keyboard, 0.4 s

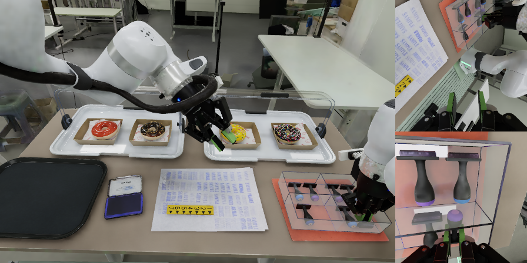R 463 549 328, 17 98 -11, 98 -18 -1, 15. L 80 362 408, 66 58 -47, 60 -79 -14, 38. Camera 573, 2 63 78, 100 -3 0

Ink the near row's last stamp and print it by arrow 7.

R> a7 r43 w5 x15
